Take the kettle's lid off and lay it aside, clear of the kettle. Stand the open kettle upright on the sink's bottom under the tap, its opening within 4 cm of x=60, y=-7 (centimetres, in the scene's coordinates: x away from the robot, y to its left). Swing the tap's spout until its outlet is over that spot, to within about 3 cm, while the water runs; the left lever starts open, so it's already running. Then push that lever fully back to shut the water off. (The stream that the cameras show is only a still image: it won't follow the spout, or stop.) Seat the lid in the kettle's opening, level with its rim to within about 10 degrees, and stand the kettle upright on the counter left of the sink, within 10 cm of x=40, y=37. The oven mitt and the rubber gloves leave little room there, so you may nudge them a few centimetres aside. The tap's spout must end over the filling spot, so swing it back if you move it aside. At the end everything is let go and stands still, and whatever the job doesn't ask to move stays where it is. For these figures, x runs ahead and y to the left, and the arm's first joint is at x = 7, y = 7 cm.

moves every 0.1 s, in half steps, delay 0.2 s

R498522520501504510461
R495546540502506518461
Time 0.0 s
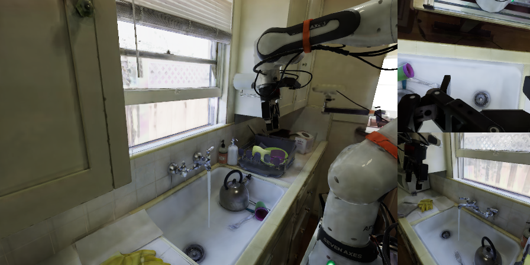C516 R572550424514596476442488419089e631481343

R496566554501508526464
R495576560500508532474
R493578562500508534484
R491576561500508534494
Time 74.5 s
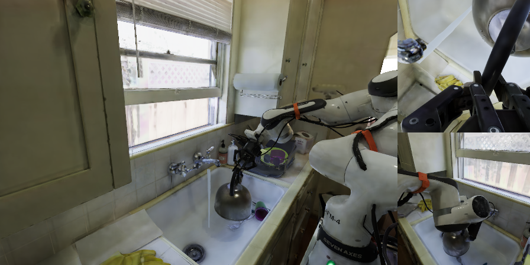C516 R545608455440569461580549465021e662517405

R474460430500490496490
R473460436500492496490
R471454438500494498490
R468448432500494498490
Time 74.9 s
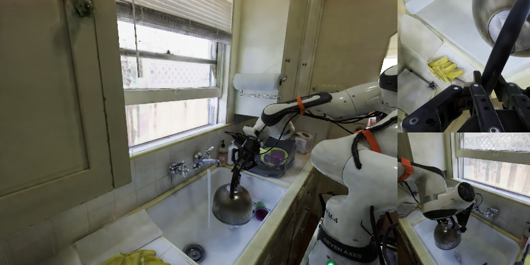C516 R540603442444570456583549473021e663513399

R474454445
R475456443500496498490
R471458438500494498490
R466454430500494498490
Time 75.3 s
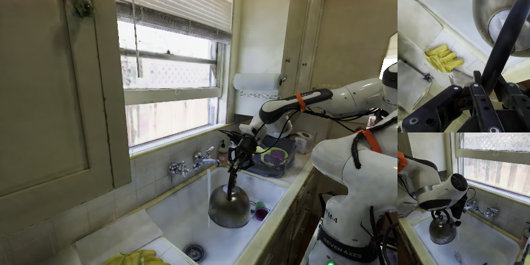C516 R535599432447570453584549477021e662511398

R472458444
R469462442500496498490
R465466439500496498490
R460466431500494498490
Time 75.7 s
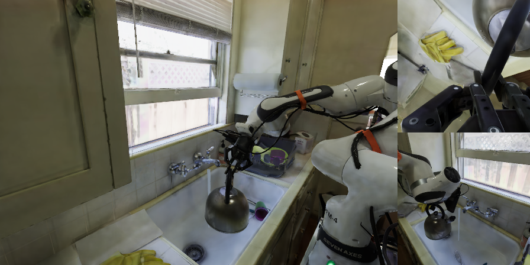C516 R531595421450571450586548482021e661509398

R462470445
R458474443502496500490
R455478440502496500490
R450478432502496500490
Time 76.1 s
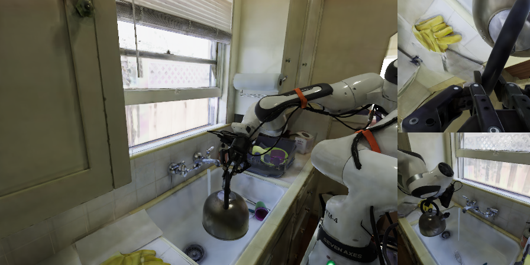C516 R526593411455571446588546487021e659508399

R456480446
R454480444502498500490
R455480440502498500490
R450480432500496500490
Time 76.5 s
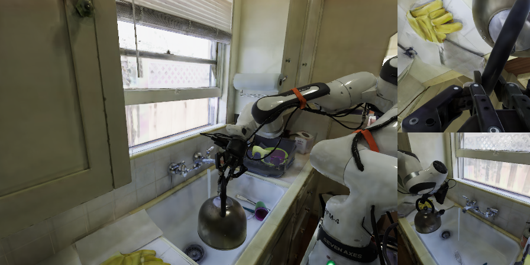C516 R521593400459571444589545492021e656507402

R456480444
R452480442502498500490
R451480440502498500490
R446480431502496500490
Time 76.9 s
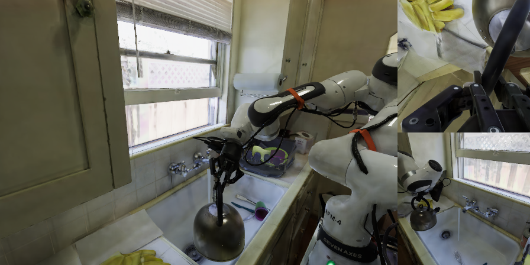C516 R517593389463572441590544496021e651506406

R454480448
R452486448
R450488448502502500490
R455488456
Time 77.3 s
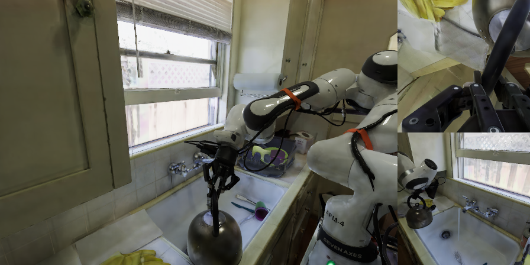C516 R511593379467572439590543501021e644504410

R455490456
R456492463502506502490
R460492467502508504490
R466490480500508504490
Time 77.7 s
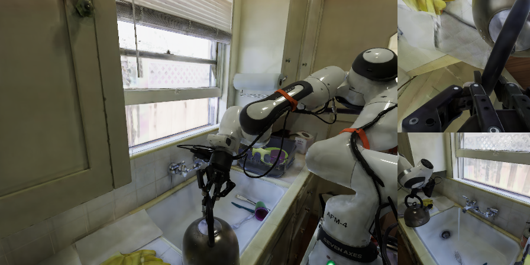C516 R507595371468573439591542502021e637502413

R470488484500508504490
R471486489498508504490
R469484488497508506490
R469484486497506506490
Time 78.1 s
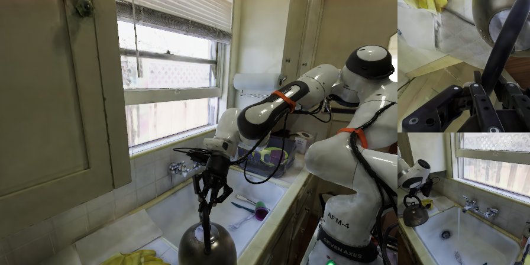C516 R505596367468574440591541503021e632500414

R469484486497506506490
R471484487498506504490
R471484487498508504490
R473482491498508504490
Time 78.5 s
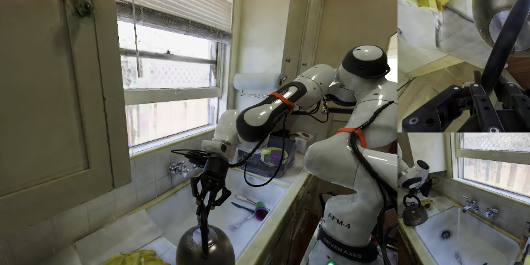C516 R503597364468573440591541503021e630499415

R474482497499508506490
R478480499499506506490
R480478502497506506490
R482478502497506506490
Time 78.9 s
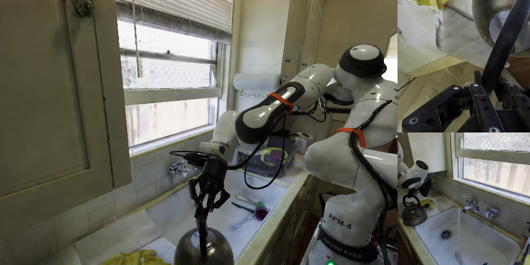C516 R502598363468574440591541502021e628499415

R480478502497506506490
R482478500498506504490
R486480498
R492484499e511518513
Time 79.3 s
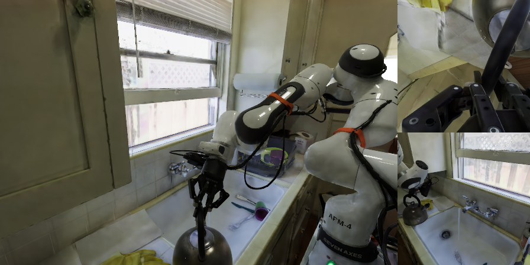C516 R501597363466573441591542500021e628499415

R496488502e509514511
R498492502
hold
R502502504
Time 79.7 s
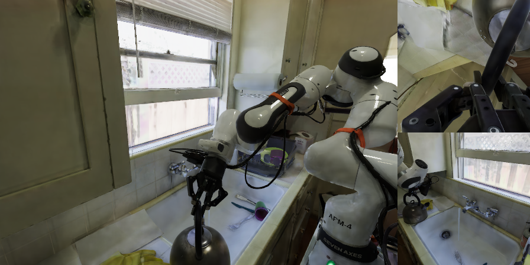C516 R500595363465572440590543499021e629501416

R504506504
R504506502
R504504502
R504504500
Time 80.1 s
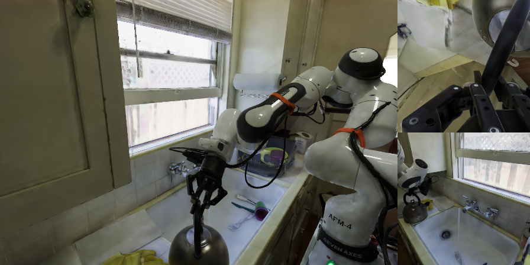C516 R499595363464572440590544499021e629501417

hold
hold
hold
hold
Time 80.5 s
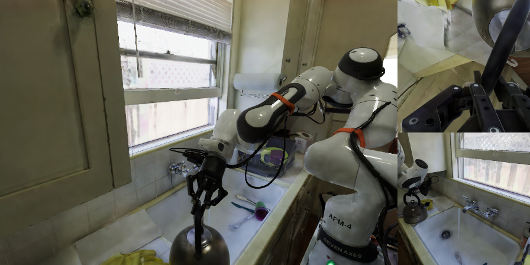C516 R500595363465572440590543499021e629501417

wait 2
R493504493
R486508484
R480512478
R479512475
R476512479
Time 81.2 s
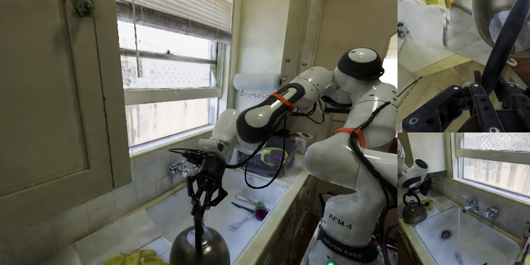C516 R500595361466572439591542500021e627501418

R481508488
R484510496
R488510501
R490512501
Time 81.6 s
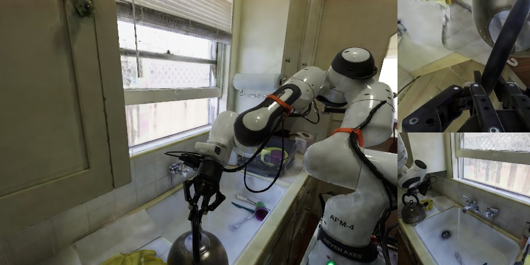C516 R498597359467573440591542501021e623501419

R490512501
R492512501
R492510501
R492510501
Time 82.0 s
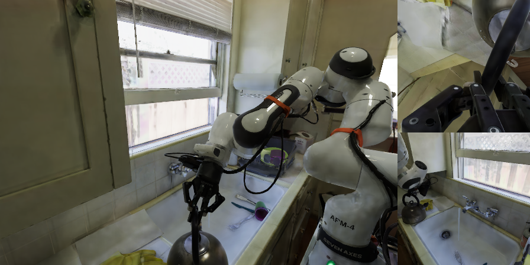C516 R498598359467572440591541500021e622501419

R492510499
R492510499
R492508499
R492506499
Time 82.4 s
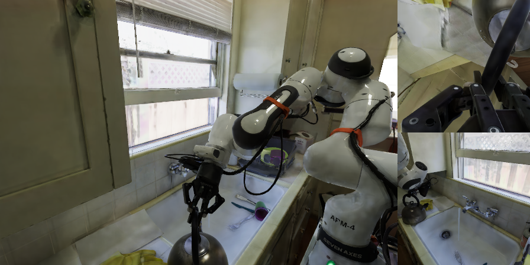C516 R498599359467572440591541499021e622501419

R494506499
R494506499
R496504500
R498504498
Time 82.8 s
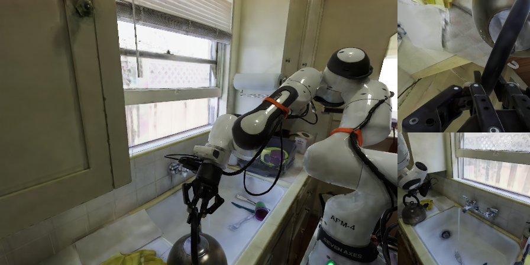C516 R497599359466572440591542499021e621501419

R502504498
R504504498
R504504498
R506504499
